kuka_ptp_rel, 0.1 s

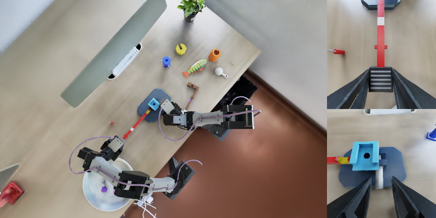R joints 41 95 37 5 29 34, 320 -45 54, 71 -1 -70, -3 -100 -1, 41. L joints 21 128 95 -70 29 115, 375 279 55, 0 -52 -85, -100 1 0, 44. Camera 240 50 1176, 7 -7 -100, -75 -66 0

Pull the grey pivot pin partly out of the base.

R: PTP_REL {A1 -0.13, A2 -0.08, A3 -0.12, A4 0.16, A5 -0.26, A6 -0.19}
R: GRIP(42.1)
L: GRIP(0.0)
